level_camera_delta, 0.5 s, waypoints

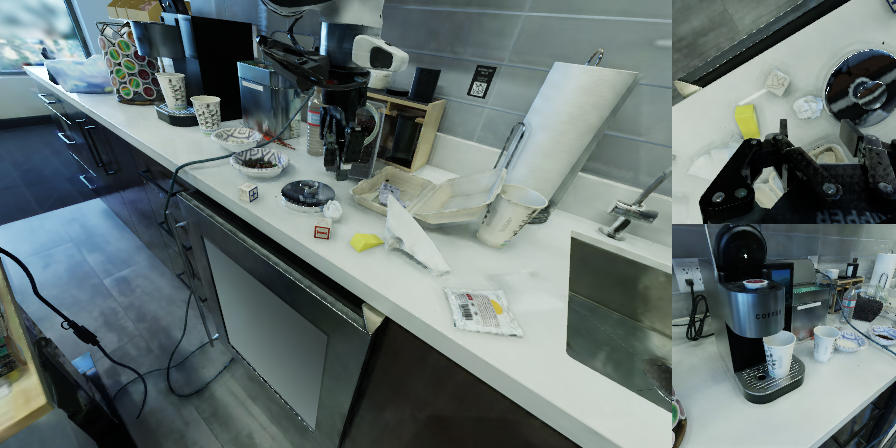R 20 205 464, 0 100 0, -38 0 93, 59. Camera 326, 6 58 81, 100 -10 0

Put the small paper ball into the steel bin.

R499543512499573482501
